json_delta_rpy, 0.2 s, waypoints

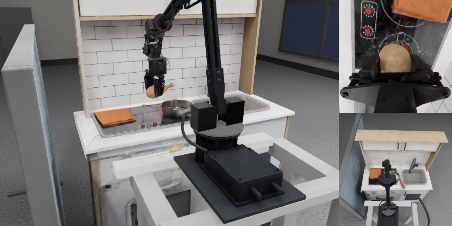R 323 27 146, 0 0 -100, 98 21 0, 44. Camera -466 283 391, 87 -34 -36, -36 -93 0

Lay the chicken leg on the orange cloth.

{"arm": {"position": {"x": 4.4, "y": 31.4, "z": -1.8}, "rotation": {"roll": -0.2, "pitch": 0.1, "yaw": 1.6}, "grip": 0.00}}
